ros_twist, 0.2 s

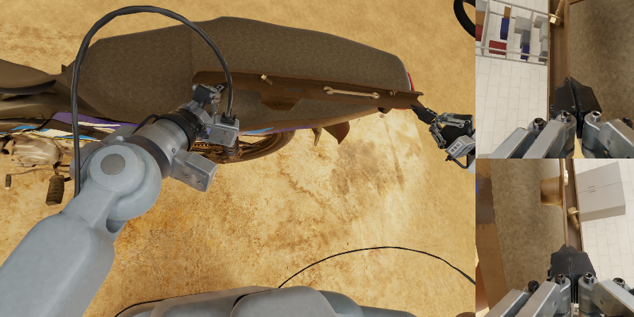R 450 -440 953, 75 58 -31, 37 2 93, 2. L 478 20 932, 72 -64 -28, -37 -2 -93, 2. Camera 156 205 1407, 32 -35 -88, -12 -94 33

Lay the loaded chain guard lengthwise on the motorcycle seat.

right_twist: {linear: {x: 0.141, y: -0.049, z: 0.002}, angular: {x: 0.01, y: 0.01, z: 0.00}}
right_gripper: {position: 0.000}
left_twist: {linear: {x: 0.140, y: -0.052, z: 0.004}, angular: {x: 0.00, y: 0.00, z: 0.00}}
left_gripper: {position: 0.000}
